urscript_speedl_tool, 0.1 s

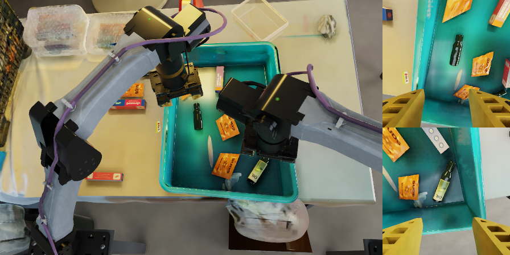R 82 703 203, 3 100 -1, 98 -3 -22, 52. L -105 702 338, 3 100 -6, 97 -2 23, 46. Camera 846, -11 93 35, 99 12 0

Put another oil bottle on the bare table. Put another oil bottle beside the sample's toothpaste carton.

speedl(in_tool([-0.045, -0.056, 0.072, -0.13, 0.07, 0.53]), a=5) # right
rq_move(112) # right
speedl(in_tool([0.025, 0.017, 0.108, 0.11, -0.14, 0.05]), a=5) # left
rq_move(126) # left
